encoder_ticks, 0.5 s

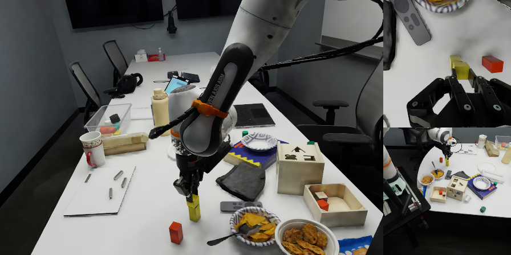R joints 2 38 10 -116 -12 154 5, 574 125 99, -1 2 -100, -21 98 2, 29. Camera 86 540 625, 68 -61 -42, -70 -71 -8
2066,2482,2156,723,1914,3806,2107,29

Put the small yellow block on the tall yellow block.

2076,2486,2144,733,1894,3799,2136,1
